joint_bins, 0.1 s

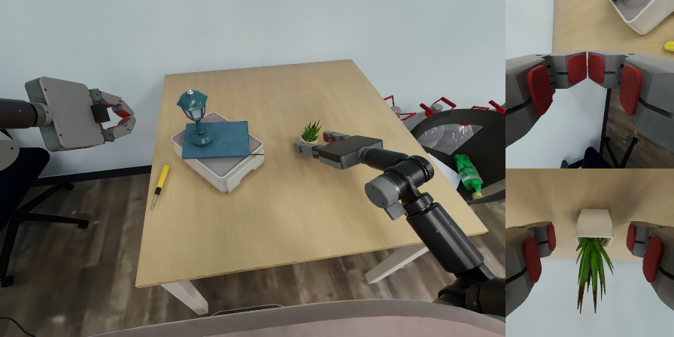R joints -82 94 -115 98 -10 -53 10, 670 -293 40, 79 22 -57, -27 96 0, 106. L joints -129 -77 127 -102 -16 78 45, 687 294 194, 72 -24 -65, -68 -10 -72, 6. Torso joints 17. Base. Head -7 51. Camera 77 -9 672, 61 -7 -79, -12 -99 0

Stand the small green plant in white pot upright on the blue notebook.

129 128 128 125 128 129 128 170 128 128 128 128 128 128 128 15 128 128 128 128 128 128
